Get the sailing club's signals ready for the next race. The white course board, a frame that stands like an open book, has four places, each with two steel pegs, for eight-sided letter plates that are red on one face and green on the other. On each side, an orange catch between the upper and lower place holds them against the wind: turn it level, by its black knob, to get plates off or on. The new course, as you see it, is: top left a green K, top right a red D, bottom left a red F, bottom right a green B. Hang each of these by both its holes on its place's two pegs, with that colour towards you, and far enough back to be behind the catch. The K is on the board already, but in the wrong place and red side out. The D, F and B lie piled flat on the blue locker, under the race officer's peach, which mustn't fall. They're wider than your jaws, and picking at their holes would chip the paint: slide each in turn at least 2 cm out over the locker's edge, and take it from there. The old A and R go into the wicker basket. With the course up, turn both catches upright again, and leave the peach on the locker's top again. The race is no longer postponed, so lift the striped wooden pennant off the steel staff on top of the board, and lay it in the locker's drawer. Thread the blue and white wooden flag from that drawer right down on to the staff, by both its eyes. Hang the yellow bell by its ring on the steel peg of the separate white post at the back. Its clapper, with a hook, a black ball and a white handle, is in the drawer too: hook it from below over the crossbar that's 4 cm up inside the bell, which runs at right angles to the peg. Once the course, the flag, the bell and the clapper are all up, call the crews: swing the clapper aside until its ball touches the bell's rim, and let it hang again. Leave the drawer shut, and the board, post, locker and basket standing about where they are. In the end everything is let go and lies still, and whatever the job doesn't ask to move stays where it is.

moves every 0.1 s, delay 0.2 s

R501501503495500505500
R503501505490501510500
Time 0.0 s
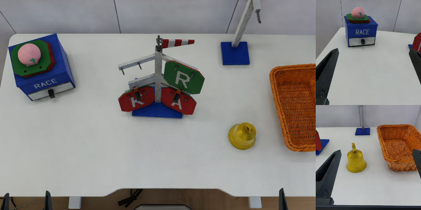C569 R594708274499498600600502501097 L426706272494495600600492505097

R503502511483502515500
R504502516478504518500
R502505522473507518500
R497507526470508516500
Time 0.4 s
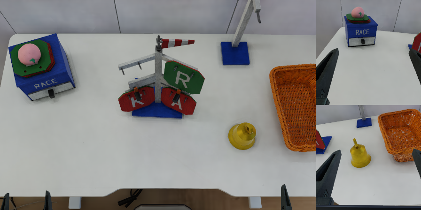C569 R596708276501514599598518496097 L426706272494495600600492505097

R497511532470516512500
R486512537471514508500
R474517539474512501500
R476519540478517495500
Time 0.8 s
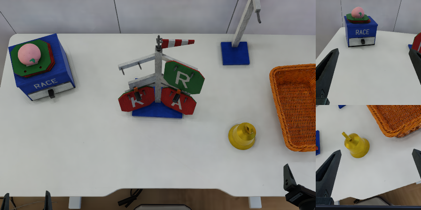C569 R596711286511551585589533468097 L426706272494495600600492505097

R465525538484514489500
R460529537489514485500
R454533531495509482500
R452535527500506481500
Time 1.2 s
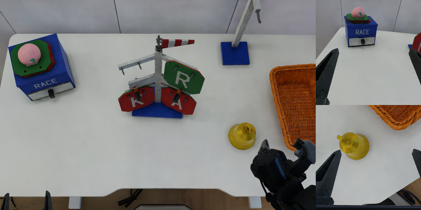C569 R586718300534568565578518441097 L426706272494495600600492505097

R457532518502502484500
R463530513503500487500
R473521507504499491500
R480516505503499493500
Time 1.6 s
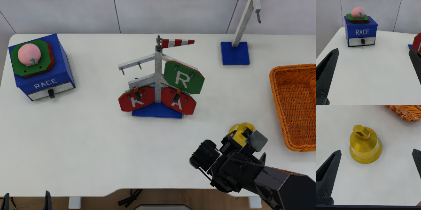C569 R570730309554557562574503433097 L426706272494495600600492505097

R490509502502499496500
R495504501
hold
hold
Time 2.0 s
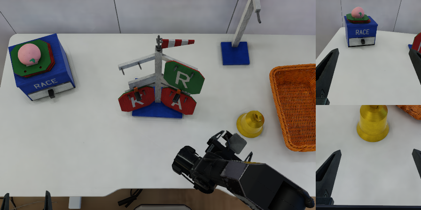C569 R564735311558550565575499434097 L426706272494495600600492505097

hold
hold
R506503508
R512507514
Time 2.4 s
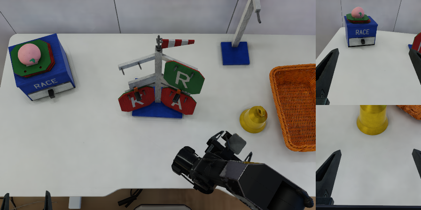C569 R564735311557550565575499434097 L426706272494495600600492505097

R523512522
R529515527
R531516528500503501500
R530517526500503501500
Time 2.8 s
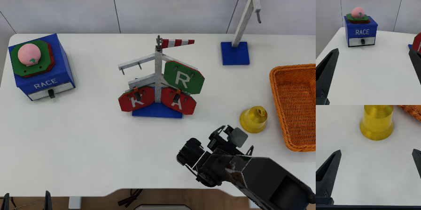C569 R566738316556550566577499436097 L426706272494495600600492505097

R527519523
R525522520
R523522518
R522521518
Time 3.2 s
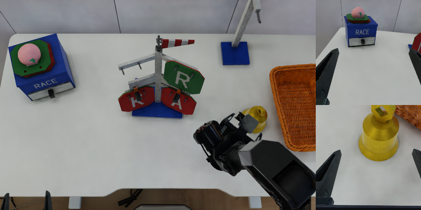C569 R576744328556549566576501435097 L426706272494495600600492505097

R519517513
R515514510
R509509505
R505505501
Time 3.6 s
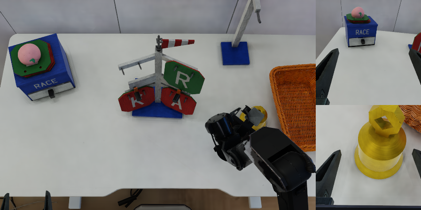C569 R583750335557549566575501434097 L426706272494495600600492505097

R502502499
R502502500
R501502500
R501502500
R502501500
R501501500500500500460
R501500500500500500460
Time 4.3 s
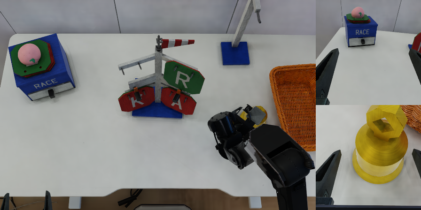C569 R584752336557550565575501434097 L426706272494495600600492505097

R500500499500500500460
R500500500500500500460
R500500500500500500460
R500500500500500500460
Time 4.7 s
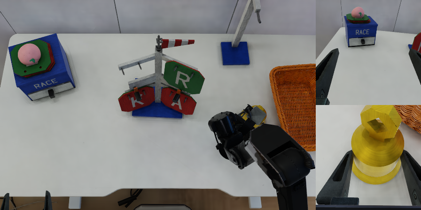C569 R584752336557550565575500434063 L426706272494495600600492505097

R500500500500500500460
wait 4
R500488500
R500475500
R494471516494492504490
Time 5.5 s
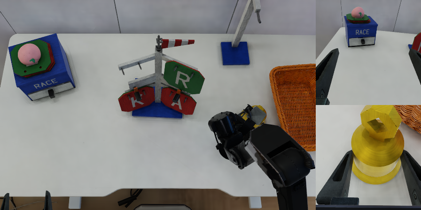C569 R584752336557550565575500434063 L426706272494495600600492505097

R488471535491485509490
R487471550492478512490
R487472556492472512490
R490464556498469510490
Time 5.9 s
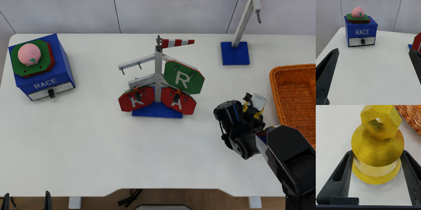C569 R580746342542564564586495449063 L426706272494495600600492505097

R494455554503468509490
R498446547508468507490
R502438543513468505490
R506434534517470502490
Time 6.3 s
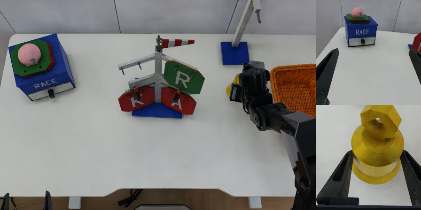C569 R574738358505573568599504489063 L426706272494495600600492505097

R509431528520471501490
R510440523518478500490
R511448523516484499490
R506470522509492499490
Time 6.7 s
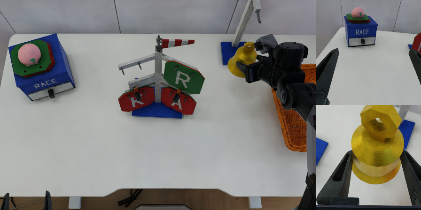C569 R574715372464559572591506540063 L426706272494495600600492505097

R504483523505499500490
R501492514
R500494506
R500491502
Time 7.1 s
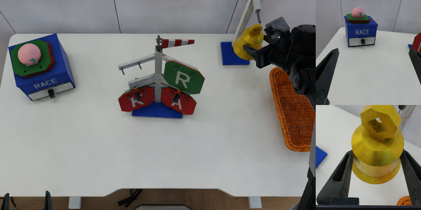C569 R575706379457552574587501550063 L426706272494495600600492505097

R500490502
R500490502
R500490502
R500491501
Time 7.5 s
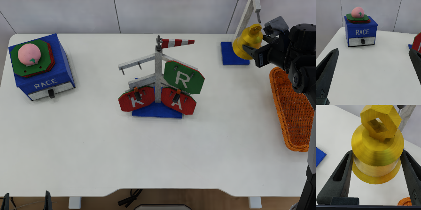C569 R575707380457553573587502550063 L426706272494495600600492505097

R500493501
R500496500
hold
hold
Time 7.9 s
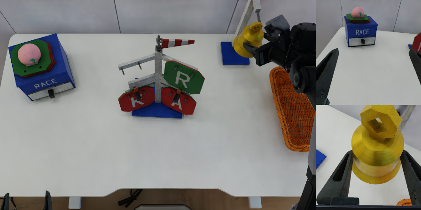C569 R575705380457551574587501550063 L426706272494495600600492505097

hold
R502499496
R505499492
R506499490
R507499490
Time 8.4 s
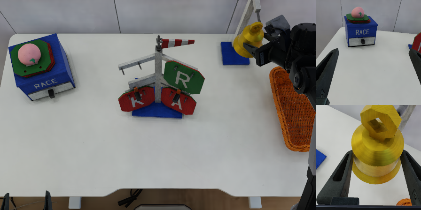C569 R576704380457551575587500550063 L426706272494495600600492505097

R504500494
R502501497
hold
hold
